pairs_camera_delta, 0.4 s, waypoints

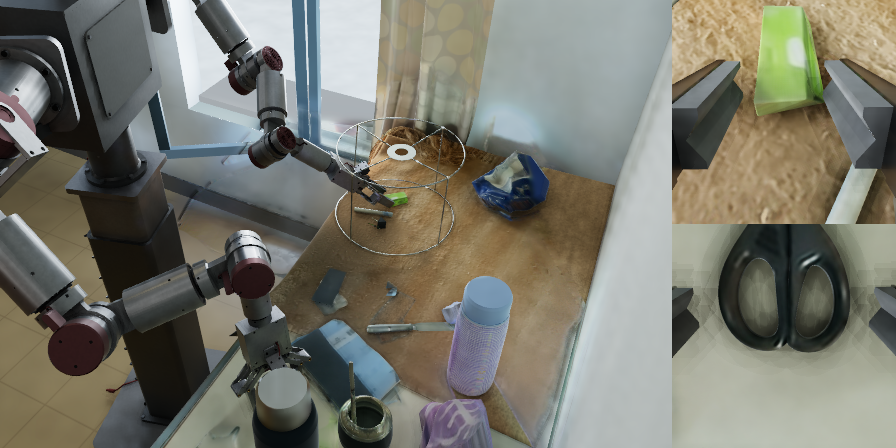R -111 338 1190, 11 85 51, -84 35 -40, 82. L 130 -72 1646, 72 35 60, 31 61 -73, 42. Camera 1041, 0 -76 -65

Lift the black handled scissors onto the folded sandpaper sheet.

R: position x=+15 y=+12 z=-23 rotation rx=+2.0 ry=-2.5 rz=+0.1 grip=+1 | L: position x=-64 y=+0 z=-41 rotation rx=-1.6 ry=+3.6 rz=+4.8 grip=+1
